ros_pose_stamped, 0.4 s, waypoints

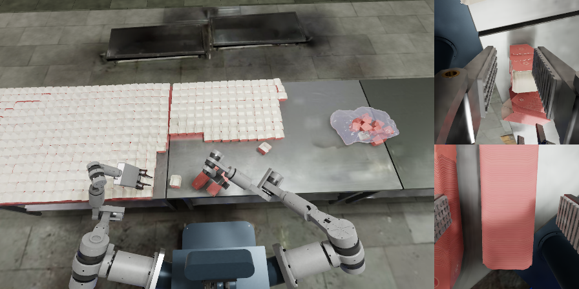R 372 -15 89, 14 -15 -98, -69 -73 1, 78. L 358 343 170, 8 -36 -93, 98 -16 15, 29. Camera 27 0 1256, 43 -1 -90, -4 -100 -1
right_pose: {position: {x: 0.3719, y: -0.0146, z: 0.0894}, orientation: {x: 0.925, y: -0.367, z: 0.093, w: 0.044}}
right_gripper: {position: 0.0783}
left_pose: {position: {x: 0.3579, y: 0.3432, z: 0.1700}, orientation: {x: 0.757, y: 0.626, z: -0.084, w: 0.169}}
left_gripper: {position: 0.0288}

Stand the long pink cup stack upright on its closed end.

right_pose: {position: {x: 0.3808, y: -0.0255, z: 0.0224}, orientation: {x: 0.925, y: -0.367, z: 0.094, w: 0.041}}
right_gripper: {position: 0.0705}
left_pose: {position: {x: 0.3580, y: 0.3432, z: 0.1700}, orientation: {x: 0.757, y: 0.626, z: -0.084, w: 0.169}}
left_gripper: {position: 0.0302}
